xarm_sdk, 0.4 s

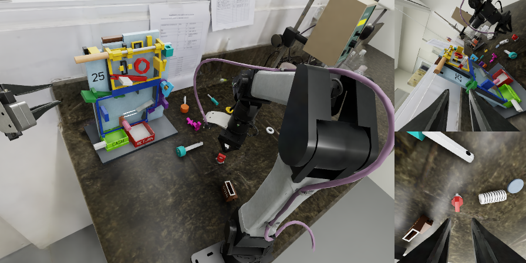R 263 -350 81, 3 -2 -100, 62 -78 4, 28. L 367 71 267, 32 -95 -2, -53 -16 -83, 28. Camera -34 6 597, 54 -41 -74, -41 -89 20
right.set_servo_cartesian([262.7, -350.1, 81.0, 177.7, -0.6, 38.5])
right.set_gripper_position(269)
left.set_servo_cartesian([366.6, 70.5, 266.8, -91.5, -33.8, -160.3])
left.set_gripper_position(266)

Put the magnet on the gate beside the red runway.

right.set_servo_cartesian([260.8, -344.7, 76.0, 179.8, -0.9, 38.6])
right.set_gripper_position(275)
left.set_servo_cartesian([366.4, 70.5, 266.6, -91.5, -33.8, -160.3])
left.set_gripper_position(264)
